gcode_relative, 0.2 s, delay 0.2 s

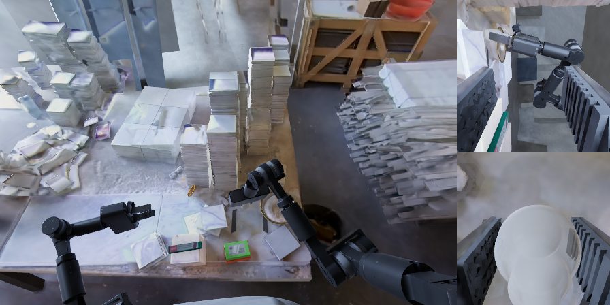R 553 -121 63, 25 5 -97, 18 -98 -1, 39. L 492 235 183, 17 -98 1, 0 1 100, 39. Camera 37 -27 1029, 63 -4 -78, -10 -100 -3

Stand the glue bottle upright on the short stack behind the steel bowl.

T1 G91 G1 X8.1 Y-20.6 Z24.0 A0.0 B0.0 C0.0 S0.0
T2 G91 G1 X0.0 Y0.0 Z0.0 A0.0 B0.0 C0.0 S40.1
